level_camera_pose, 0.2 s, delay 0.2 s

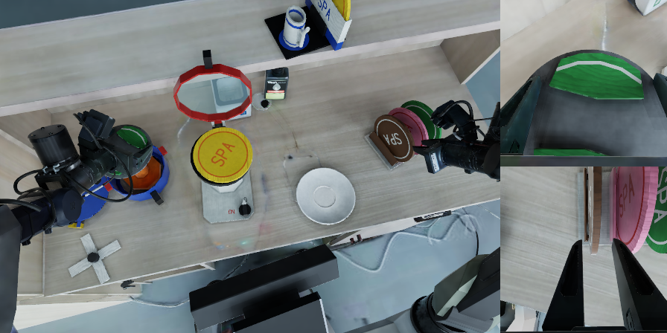R 381 652 300, -29 79 53, 88 0 48, 22. L -263 635 307, 34 55 76, 91 1 -41, 91. Camera 792, 0 93 36, 100 0 0
R595663325471579553588500548022 L434659327534555576591501459091

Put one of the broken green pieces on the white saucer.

R595663325471580553588500548022 L434659328533555577591501459069
